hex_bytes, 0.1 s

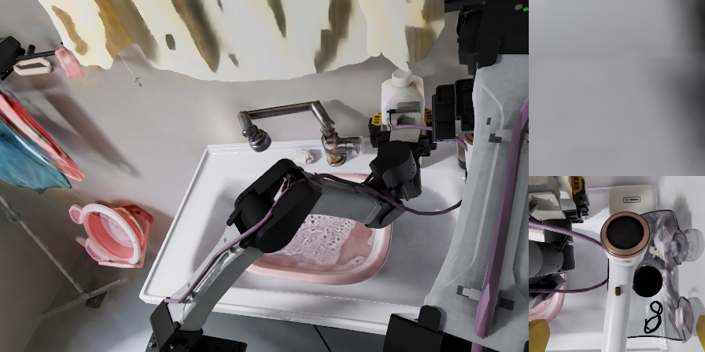R 182 393 364, 15 86 49, 97 -2 -26, 94. L 120 589 632, 20 -13 97, 98 3 -20, 80. Camera 715, -23 71 66, 95 31 0

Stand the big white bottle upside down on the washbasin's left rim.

8008008008008008000008857DD76A7C178082B959
